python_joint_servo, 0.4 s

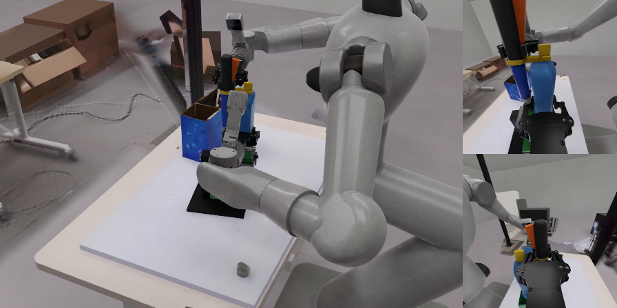R joints 49 43 -64 -90 61 -4 61, 352 42 376, -23 97 -1, 97 23 0, 29. L joints 13 48 17 -113 -32 -3 -48, 298 58 258, 24 -96 -17, -97 -24 0, 47. Camera -165 1132 935, 35 -76 -54, -91 -42 0
right.servo_j([0.848, 0.743, -1.117, -1.577, 1.065, -0.073, 1.070])
right.gripper.move(0.029)
left.servo_j([0.231, 0.845, 0.300, -1.967, -0.563, -0.046, -0.841])
left.gripper.move(0.047)

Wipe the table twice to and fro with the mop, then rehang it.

right.servo_j([0.832, 0.729, -1.127, -1.553, 1.055, -0.100, 1.079])
right.gripper.move(0.000)
left.servo_j([0.223, 0.829, 0.321, -1.932, -0.545, -0.069, -0.850])
left.gripper.move(0.002)
